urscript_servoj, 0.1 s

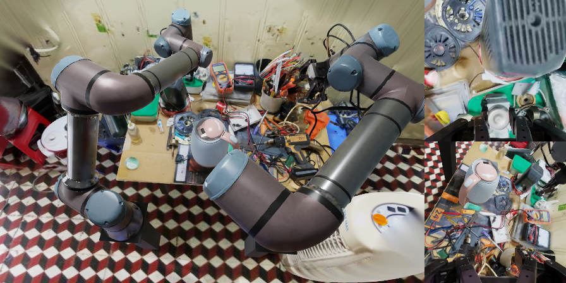R joints 50 -110 101 -77 -65 30, 407 -324 394, 23 36 -91, 90 27 33, 63. L joints 64 -57 76 -112 -89 -6, 707 113 150, 6 -2 -100, 33 94 0, 35. Camera -194 -46 1069, 49 2 -87, 6 -100 2
servoj([0.8749, -1.9259, 1.7705, -1.3509, -1.1295, 0.5310]) # right
rq_move(73) # right
servoj([1.1206, -0.9883, 1.3211, -1.9570, -1.5610, -0.0992]) # left
rq_move(152) # left

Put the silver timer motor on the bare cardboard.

rq_move(71) # right
servoj([1.1191, -1.0071, 1.2919, -1.9162, -1.5609, -0.0997]) # left
rq_move(255) # left
